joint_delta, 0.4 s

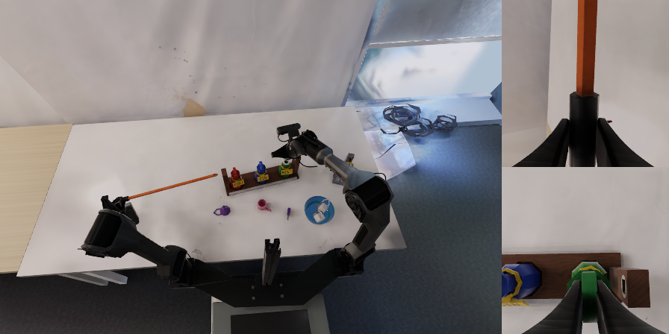R joints 28 100 -76 -7 46 20, 389 -124 172, 42 10 -90, 20 -98 -1, 10. L joints 75 103 -34 86 -60 56, 250 536 119, 90 8 -43, -43 -10 -90, 20. Camera -183 39 1031, 52 -1 -86, -6 -100 -3

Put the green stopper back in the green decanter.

R500518507494484508495 L500500500500500500480
